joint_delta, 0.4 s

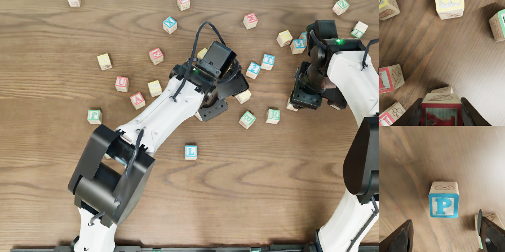R joints 0 116 88 -58 1 108, 398 -250 67, 7 -2 -100, -95 30 -7, 54. L joints -34 116 88 -43 4 29, 379 -19 80, 24 -24 -94, -89 -45 -11, 30. Camera 35 63 900, 32 -3 -95, -1 -100 3

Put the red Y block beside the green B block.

R493503508500484499501 L440408385571594571485
